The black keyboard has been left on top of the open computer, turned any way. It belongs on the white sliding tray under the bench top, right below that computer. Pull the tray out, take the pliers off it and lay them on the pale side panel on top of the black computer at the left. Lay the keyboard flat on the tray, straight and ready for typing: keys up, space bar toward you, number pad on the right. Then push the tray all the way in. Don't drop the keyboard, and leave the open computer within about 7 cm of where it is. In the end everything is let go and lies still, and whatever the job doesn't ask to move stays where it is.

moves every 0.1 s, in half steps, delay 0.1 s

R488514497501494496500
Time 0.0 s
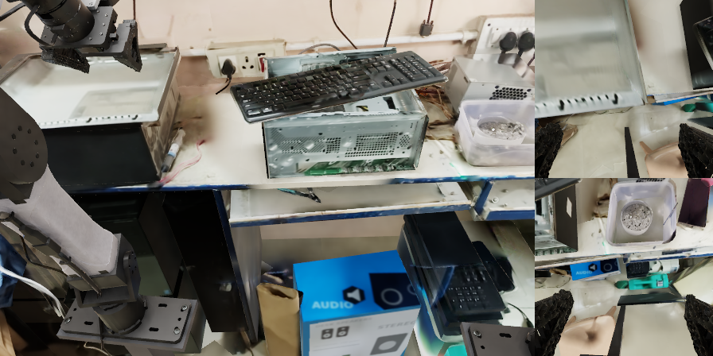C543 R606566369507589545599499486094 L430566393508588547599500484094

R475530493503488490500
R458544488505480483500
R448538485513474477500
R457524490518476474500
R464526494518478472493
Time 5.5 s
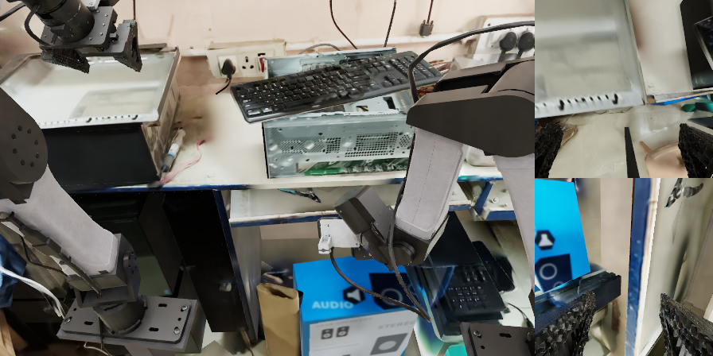C543 R536659378501563578496422563056 L430566393508588547599500484094

hold
R499506510 L520506489498496493500
R498510520 L538510477497492489500
R497518534 L560516463495486480490
R496520543 L571512454498480477490
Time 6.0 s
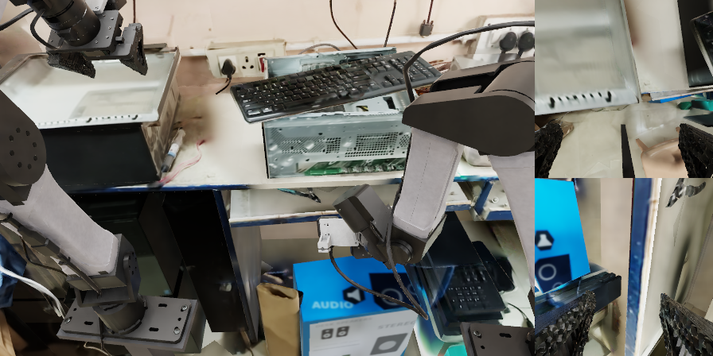C543 R536660380501563578496422563056 L434569391510589544599496485092

R495518538 L559504459502478478494
R494518536 L559504461500476477493
R493516533 L558508464500472477493
R492516529 L554510470497474481500
R495514524 L554514470497474482494
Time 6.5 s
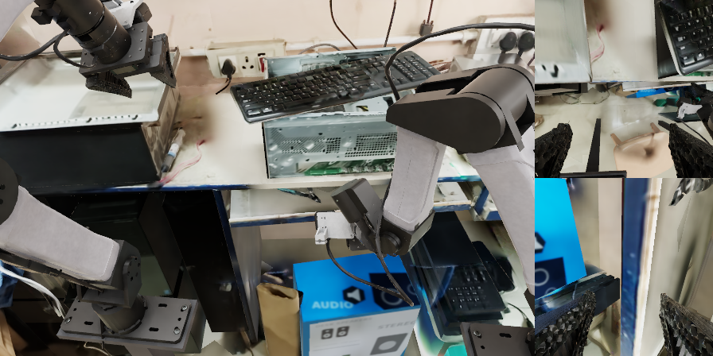C543 R536664389502563578496422563056 L449572382520589542598482492079

R495514519 L554516472496472484494
R496512515 L549520474496474486500
R497506510500498500460 L548522476495474488494
R497502503500498500460 L552524479494472490494
R498500501500498500465 L547522480496476491500
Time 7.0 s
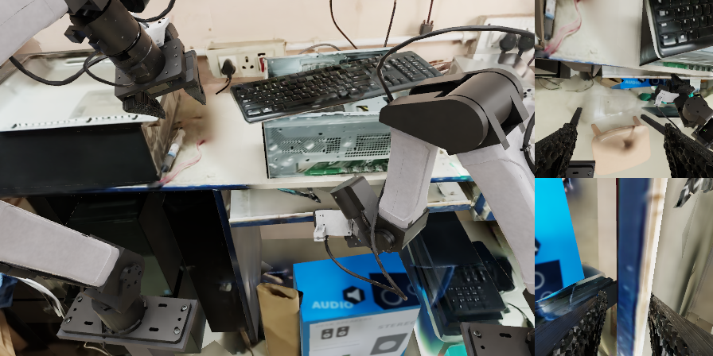C543 R535666392502563578496422563032 L462578375524590537597474501070

R499504498498498499473 L549526483494476492495
R499504498498498499473 L550532485491474495495
R499504498498498499473 L547532488492478498500
R499504498 L551542487488480499495
R499504498 L551546489487480501500
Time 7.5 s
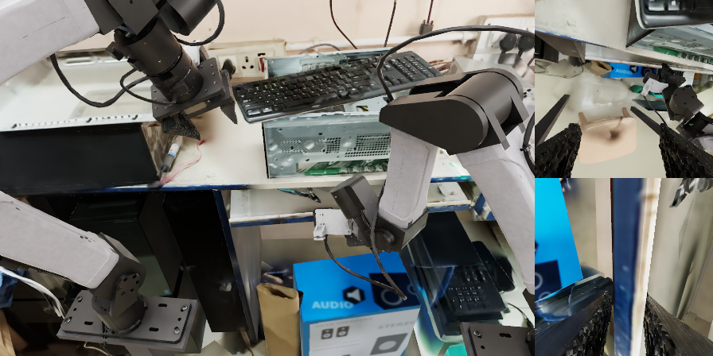C543 R535666392502562578496422562028 L474584368525592531595471510063

R501504498 L549542489489482501500
R500504479 L551546489487484503500
R500504463 L553548488486484504500
R502504455 L549546489486486504500
R506504427 L549552487486484504493
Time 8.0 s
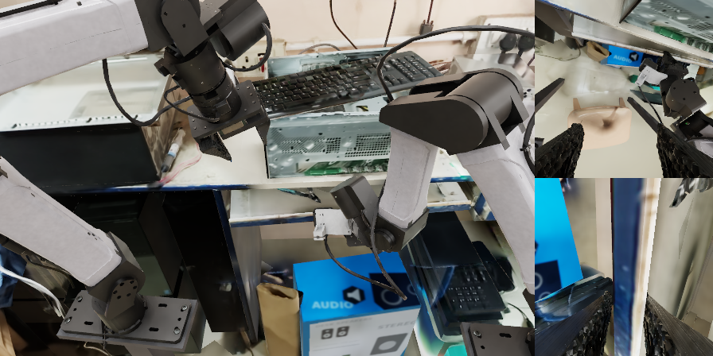C543 R535666392502562578496422562028 L485593365522595522595474518060

R504500404 L547554486486484504493
R505500395 L546554486486486504500
R504498389 L547560486486484506500
R504498391 L548564484486484506500
R506498398 L544562483486484506500
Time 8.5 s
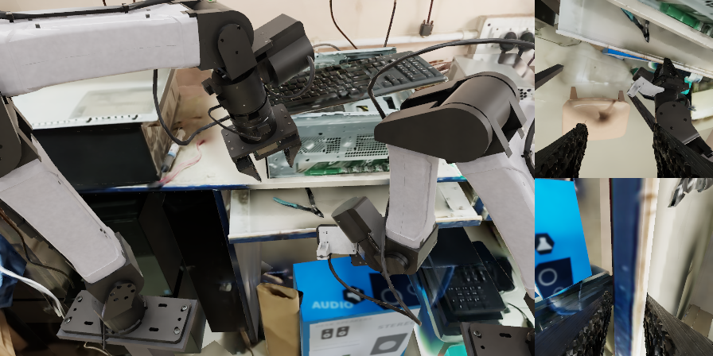C543 R536666379501562579497421562028 L495603362518597516594479527054

R504496397 L540564484486482506493
R505496393 L537568486486480506493
R510496399 L533566485486482506500
R510496405 L531576486485480510500
R510494413 L530580488487476511500
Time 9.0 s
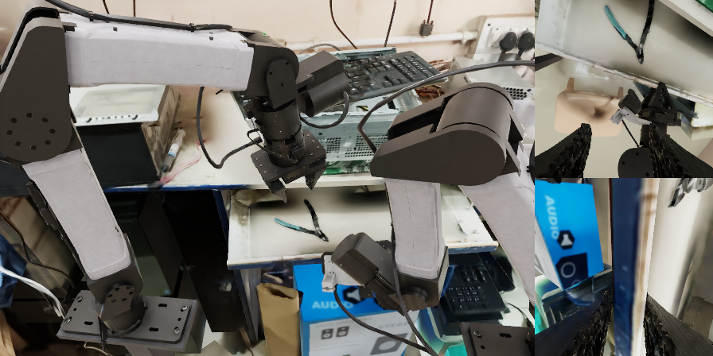C543 R536666362501562579497421562028 L504615361512599511592485537048

R507494429 L524570488488478511500
R508494434 L524572488490478512500
R507494438 L524576490490476512500
R508494444 L521568493491478510500
R509492453 L520562495493478510494
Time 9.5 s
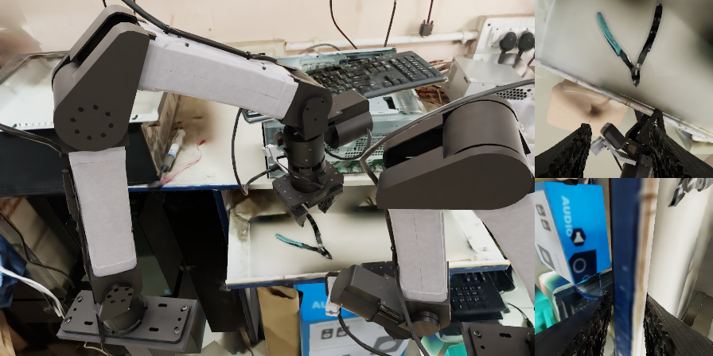C543 R537666351502561579497421561028 L509631360505600506587493549048

R508492463 L520548495494480507494
R507492469 L522544496494482507500
R508492473 L518538495494486507500
R507492475 L514532494494488507500
R506492473 L508518494496492505500
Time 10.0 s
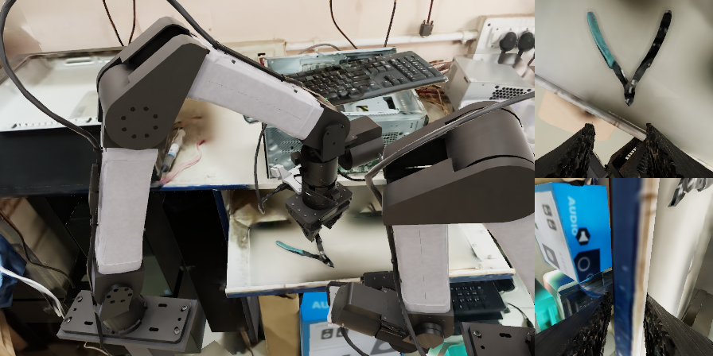C543 R537666347502561579497421561028 L512641360500600504581498558043

R505490468 L504508493496494505500
R505490468 L502502492496496505500
R505490468 L500502492496498505500
R505490468 L496504491496500507500
R505490468 L494506490496500507500
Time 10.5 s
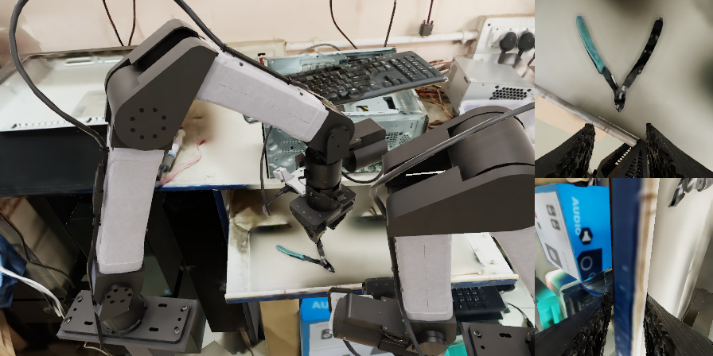C543 R537666344502562579497421562028 L514642360501600504580497560043

R505490474 L492504492496500507500
R504490480 L490502491496500507500
R500500500500500500490 L500500500500500500500
R500500500 L500500500
hold
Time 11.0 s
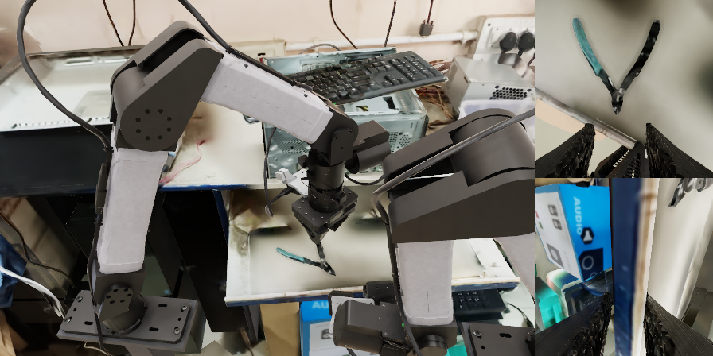C543 R537666342502562579497421562028 L514643360500600503580498560043

R499498496
R499496496
R501494496
R501494496
R501496496 L501516498
R501496496 L502530494500500500500
R503496497 L501556490498502501500
R501496496 L500574485
R501494496 L499568489
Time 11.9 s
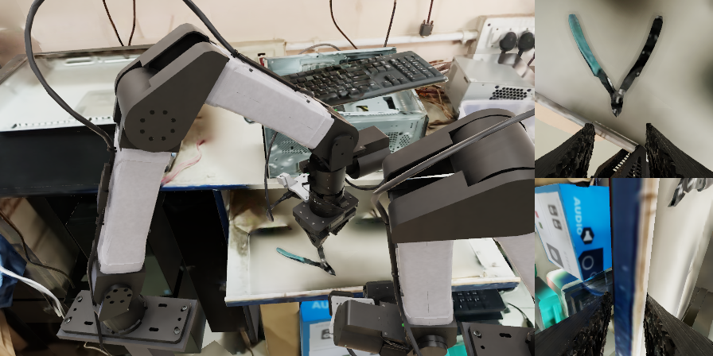C543 R537666342502562579497421562028 L515646359499600503580499560043

R503496497 L502558492
R503496497 L507548496501500498500
R501496496 L507546496
R501496496 L502542494
R503496497 L499536496
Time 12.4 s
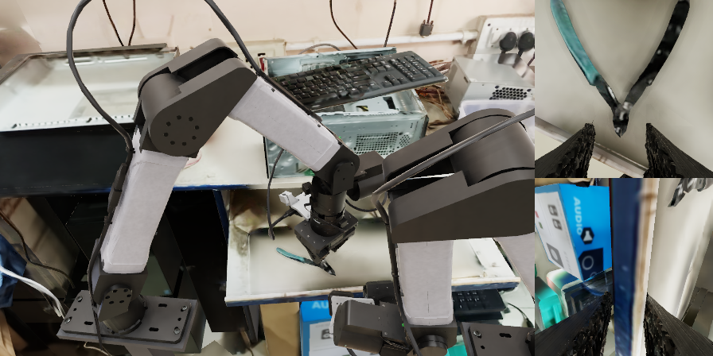C543 R537666342502562579497421562028 L515656358498600502581500559043

R503494497 L499530498
R503496497 L498528499
R503496497 L496530499
R503496497 L496530499
R501496496 L494530498
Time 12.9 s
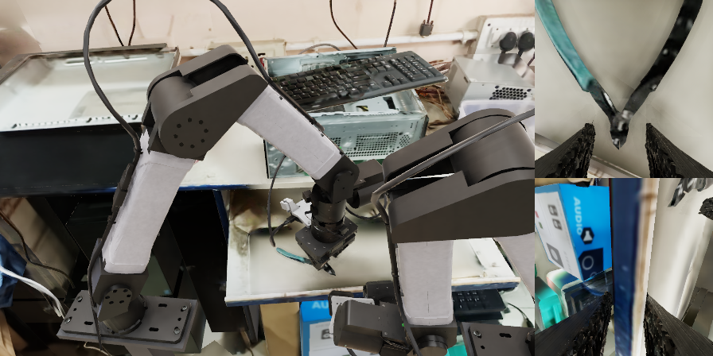C543 R537666342502562579497421562028 L515660358498600503581500559043

R503496497 L494526498
R503496497 L494518498
R503496497 L494514498
R503496497 L494512498499500502460
R501496496 L492512498499500502460
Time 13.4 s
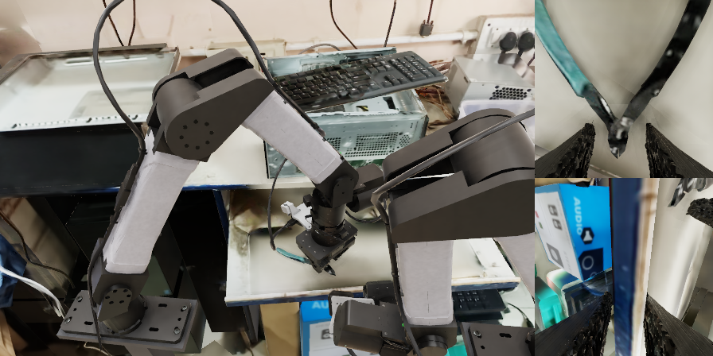C543 R537666342502562579497421562028 L515662358499600503580500559032

R503496497 L492512498499500502479
R503494497 L490512497498500501486
R501496496 L490512497498502501486
R501496496 L490512497499502502486
R501494496 L490512497
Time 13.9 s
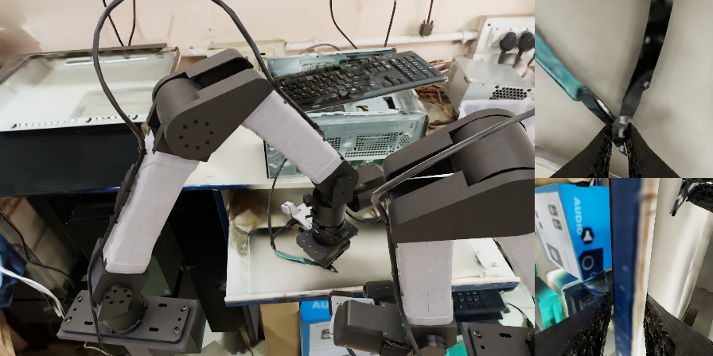C543 R537666342502562579497421562028 L516662358499600503580499559015

R503496497 L490510497
R503496497 L490510497
R503496497 L490510497
R503496497 L490510497
R501494496 L490510497
R501496496 L490510497
R503496497 L490510497
R503494497 L488482490500500500490
R501496496 L483456485501500496490
R503496497 L474412480502500492490
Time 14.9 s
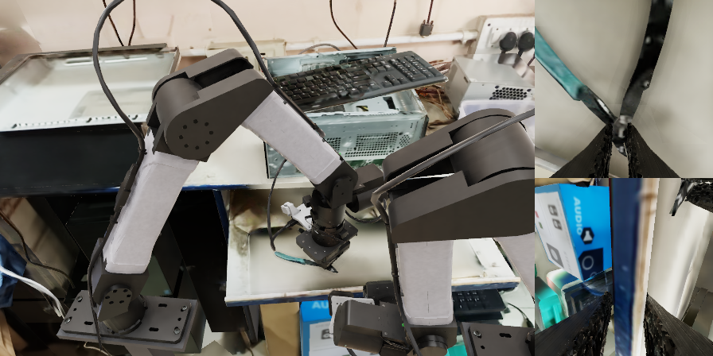C543 R537666342502562579497421562028 L515663357499600503581499559015

R503496497 L474368480504500485490
R503494497 L477332492508500477490
R503496497 L470322496508500477490
R503496497 L453334497507500483490
R503496497 L439348495503500488490
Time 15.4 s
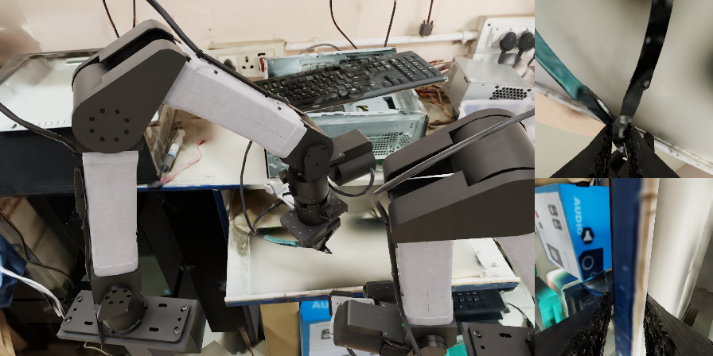C543 R537666342502562579497421562028 L511640355511599507580487559014

R501496496 L425356500505498489490
R503494497 L417356508507494490490
R503496497 L412358517510490488490
R503496497 L409360522512486489490
R501494496 L405362534514480487490
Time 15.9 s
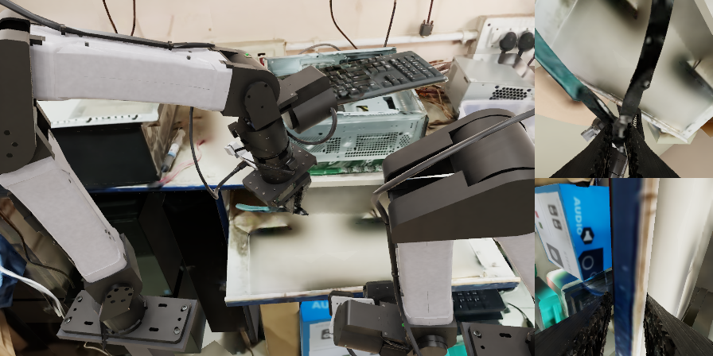C543 R537666342502562579497421562028 L499615356520597511575478563014

R503496497 L401364541519476485490
R503496497 L393372549523470486490
R501494496 L388380551524468488490
R503496497 L384386557526464489490
R503496497 L381390562527462491490
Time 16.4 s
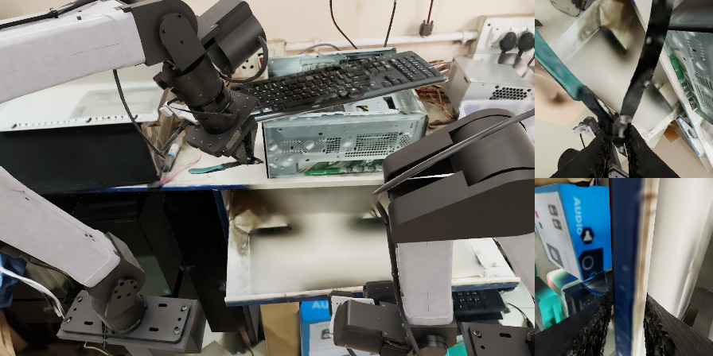C543 R537666342502562579497421562028 L481594365525594524557466575014

R503496497 L392406557527466493490
R503496497 L405418550524472496490
R503496497 L417428543522478496490
R503496497 L442438529519486497490
R501494496 L445442532518488497490
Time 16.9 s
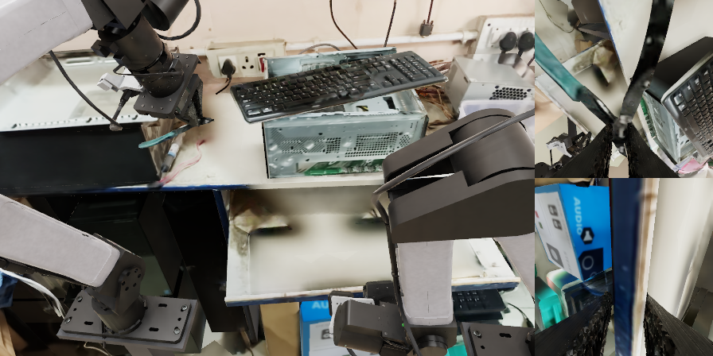C543 R537666342502562579497421562028 L462583377519591537534459584014

R503496497 L442444538518488497490
R503496497 L430442549516482494490
R503494497 L450452538516488496490
R503496497 L456458539513492497490
R503496497 L452462547511490499490
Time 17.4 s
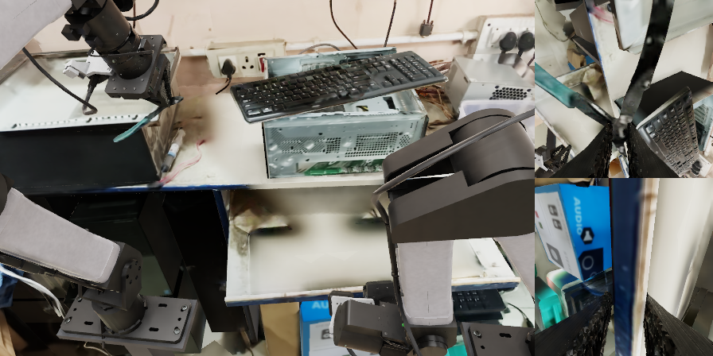C543 R537666342502562579497421562028 L450579384514590542521456587014

R503494497 L438460559511486499490
R503496497 L452462545513490499490
R503496497 L456468544510492501490
R503496497 L454470552510492501490
R501494496 L441472569508486502490
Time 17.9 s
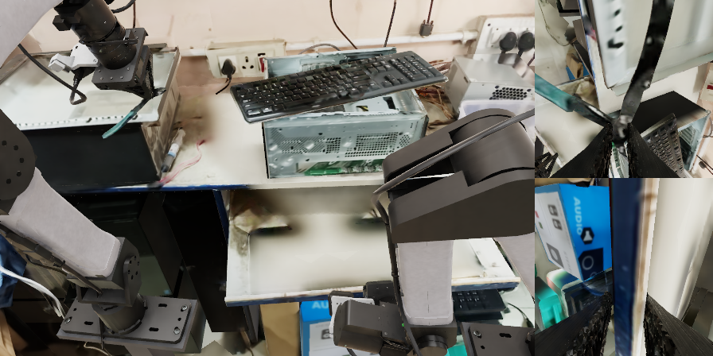C543 R537666342502562579497421562028 L440579393510591540511459590014

R501494496 L454474552510492503490
R503496497 L456476552507494504490
R501496496 L453478555507492504490
R501494496 L441480571507488506490
R501494498 L454482552505492504490
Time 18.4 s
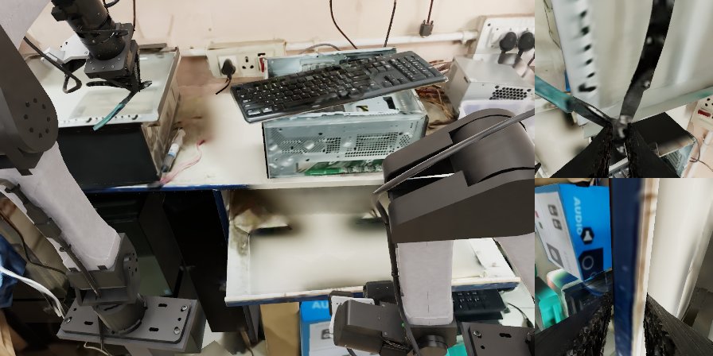C543 R537666342502562579497421562028 L430581404505593536502463593014

R499494498 L453482549505490505490
R499494498 L447480554505490505490
R501494498 L436484563502486507490
R501494498 L447486547502488509490
R499494498 L452492538500490508490
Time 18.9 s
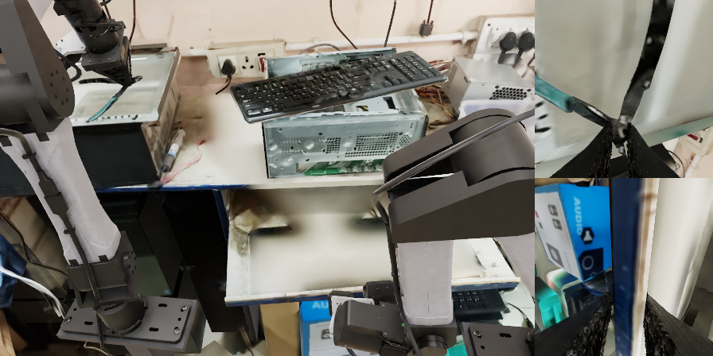C543 R537666342502562579497421562028 L422585417502594533495467594014

R501494498 L454490529499490510490
R499494498 L449494533499488510490
R501496498 L453494526501490511490
R501496498 L461500520502492509490
R499494498 L467504515502494509490
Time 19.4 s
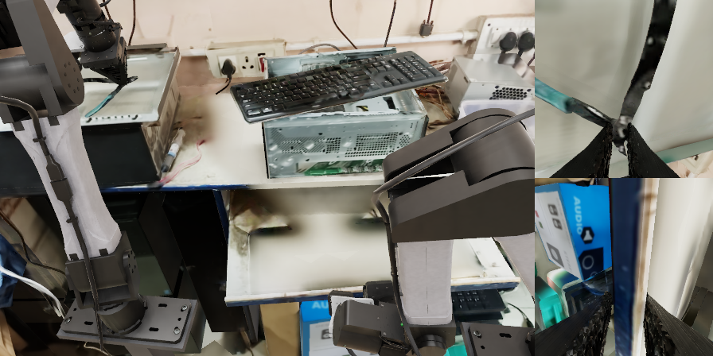C543 R537666342502562579498421562028 L417587422500596529491471595014

R499496498 L468508516500494506490
R501496498 L470506517500494506490
R501496498 L470510517500494506490
R501496498 L470512517502496507490
R501494498 L470518519502496507490
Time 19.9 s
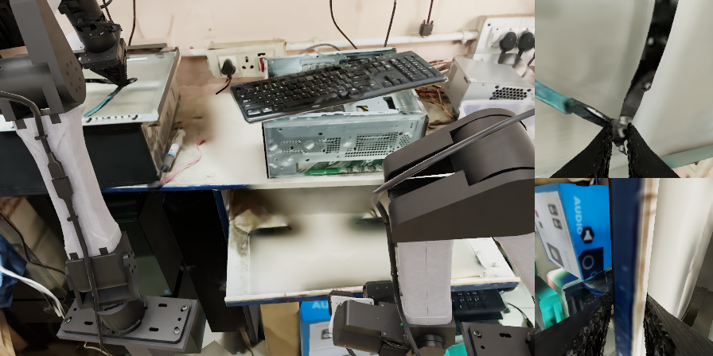C543 R537666342502562579498421562028 L416588423500596528490472596014

R501494498 L469522520500496506490
R499494498 L469526522500496506490
R499496498 L469524520500496506526
R501496498 L469520520502496507526
R501494498 L472516519502496507521
R501496498 L478498512506498508500
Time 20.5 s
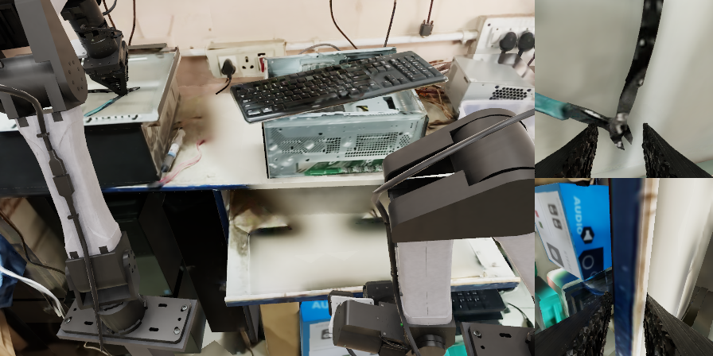C543 R537666342502562579498421562028 L415592424500597525489475596038

R501496498 L478498512506498508500
R501496498 L478498511506498508500
R501494498 L478498511506498508500
R499494498 L478498511506498508500
R501496498 L478498511506498508500
R501496498 L478498511506498508500
R499494498 L478498511506498508500
R501494498 L478498511506498508500
R501496498 L478498511506498508500
R501496498 L478498511506498508500
R499494498 L481474507513504506500
R501494498 L484452504519510505500
R501496498 L503426490532520505507
R501496498 L521402477543526502507
R501496498 L545396459549530501508
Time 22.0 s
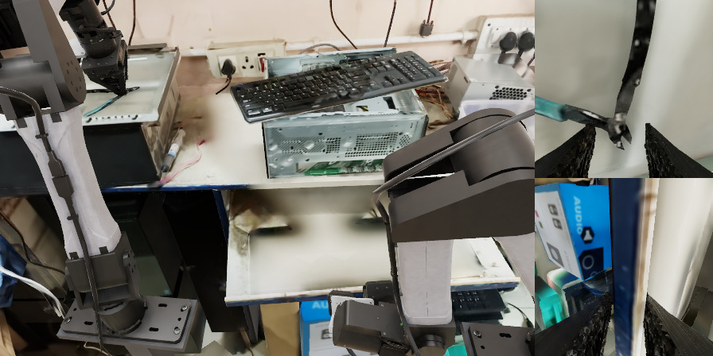C543 R537666342502562579498421562028 L416591424501596528493472596043

R501494498 L559398459554530501505
R501496498 L559416467550528500500
R501496498 L565430475548530499500
R501494498 L567434477548530499500
R501494498 L565436477548528499500
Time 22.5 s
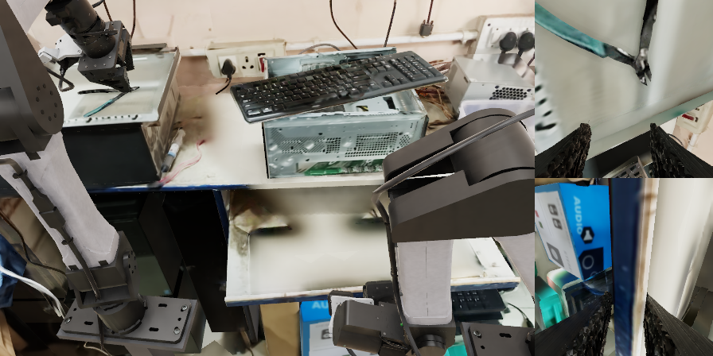C543 R537666342502562579498421562028 L426582412508589545506455589049

R501496498 L568430473551528498507
R501496498 L570430472555528497507
R499494498 L562436478549524495500
R501496498 L566440479552526494500
R501496498 L570444480555526490500
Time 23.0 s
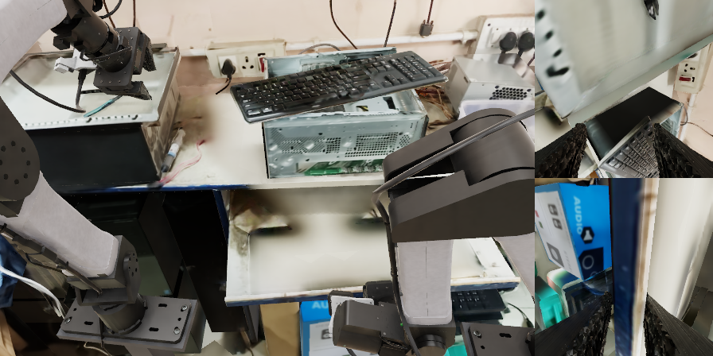C543 R537666342502562579498421562028 L439580403519580557517440578055

R501494498 L561450484548524491500
R499496498 L563446484551524487500
R501496498 L568444488557524483500
R501494498 L559450490550520485500
R501494498 L562448488551522481500
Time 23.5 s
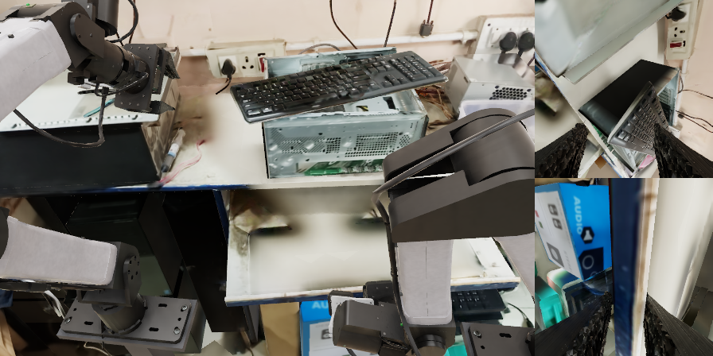C543 R537666342502562579498421562028 L452583395533569565525428564055

R501496498 L567446492557524476500
R501496498 L556450493549520481500
R501494498 L561450490552522477500
R499494498 L567444492558524473500
R501496498 L556446493550520477500
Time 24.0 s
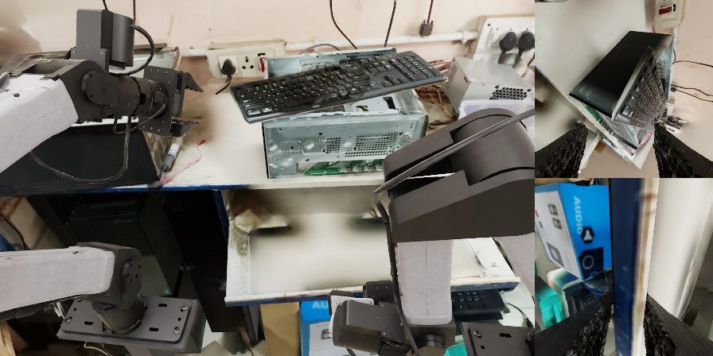C543 R537666342502562579498421562028 L462587390547555569526417549055

R501496498 L556446493551520473500
R501496498 L561440498558522471500
R501496498 L562456495559524469500
R501494498 L559456498557524466500
R501496498 L549442512557520466500
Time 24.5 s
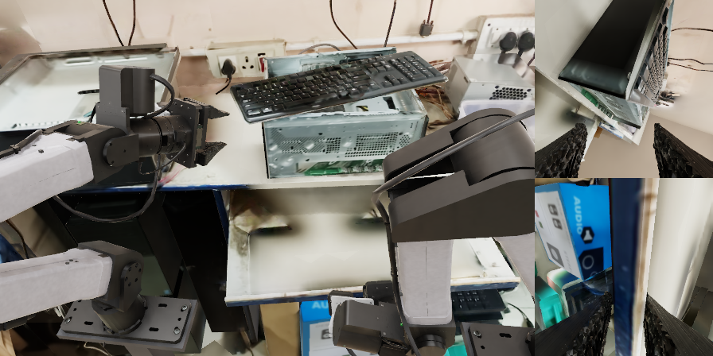C543 R537666342502562579498421562028 L473597386561541567523409535055

R499496498 L543436516555518466500
R501494498 L535436522553516467500
R501494498 L528438520550514470500
R501496498 L520422516547510474500
R501496498 L517416513547510474500
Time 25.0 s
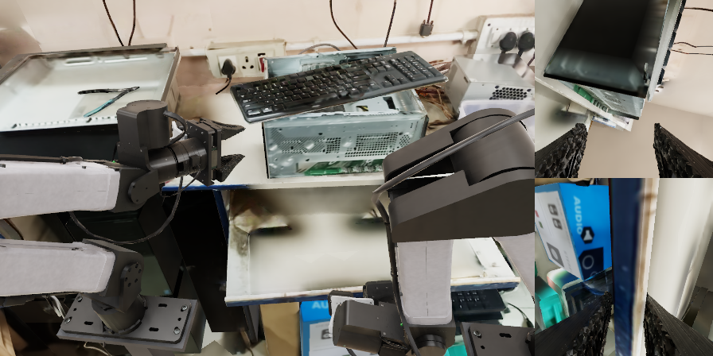C543 R537666342502562579498421562028 L479605388571528565516404524055

R501496498 L513414514546508476500
R501494498 L511434513539508478500
R501496498 L506434510536506481500
R501496498 L505430512536504481500
R501496498 L504430509536504481500
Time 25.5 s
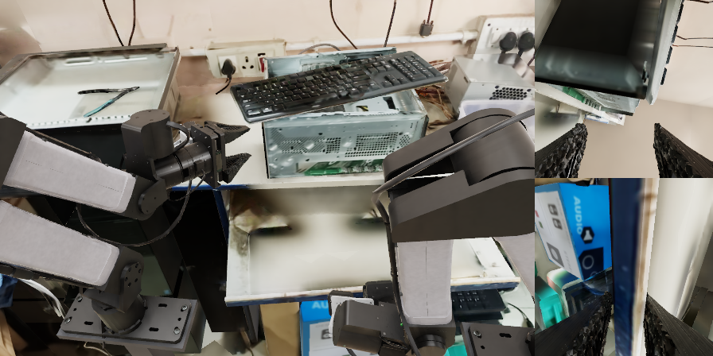C543 R537666342502562579498421562028 L481605389575518564509402516055

R501494498 L503442511534504483500
R501496498 L502444509533504485500
R501496498 L502436509533504486500
R501494498 L500428506533502486500
R501494498 L499428504530502488500
